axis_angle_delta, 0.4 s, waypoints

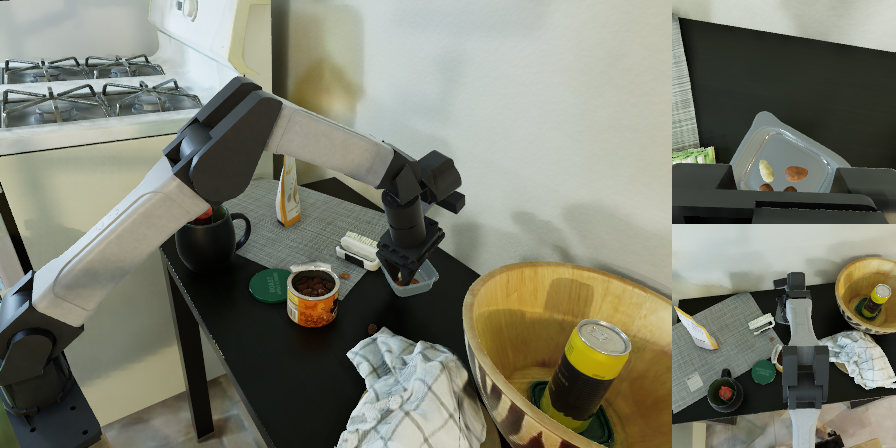R 526 -136 24, 46 3 -89, 1 -100 -3, 24. Camera 1 -464 503, 62 59 -52, 71 -70 6

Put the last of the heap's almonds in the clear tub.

position: 2.1 -0.4 1.8; rotation: -0.30 -0.93 0.20 5.6; gripper: 2.0
